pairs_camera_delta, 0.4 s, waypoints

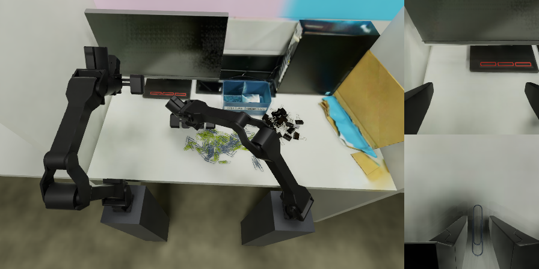R -36 -52 974, 2 2 100, 100 3 -2, 20. L -277 -183 765, 1 -30 95, 100 4 0, 86. Camera 830, 0 -51 -86

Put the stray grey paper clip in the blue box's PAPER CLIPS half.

R: position x=+1 y=+5 z=+7 rotation rx=-0.2 ry=-0.1 rz=+0.0 grip=-1 | L: position x=+0 y=+0 z=+0 rotation rx=+0.1 ry=+0.0 rz=+0.1
